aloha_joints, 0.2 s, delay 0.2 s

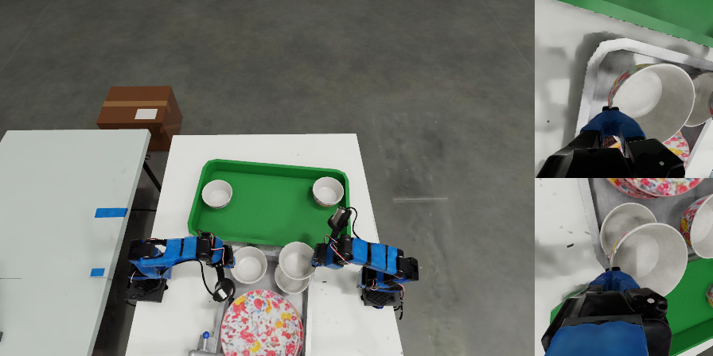R joints 12 -31 17 87 0, 29 -134 150, 5 31 -95, 21 93 31, 2. L joints -6 -3 0 75 9, 19 79 124, 3 -31 -95, 18 -93 31, 2. Camera -199 -33 934, 53 4 -85, 5 -100 -1
[-0.096, -0.047, 0.005, 1.316, 0.161, 0.02, 0.202, -0.544, 0.292, 1.512, -0.008, 0.01]

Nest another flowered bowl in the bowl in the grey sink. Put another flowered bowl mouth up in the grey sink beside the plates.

[-0.093, -0.037, 0.299, 1.024, 0.166, 0.00, 0.095, -0.529, 0.425, 1.358, -0.015, 0.00]
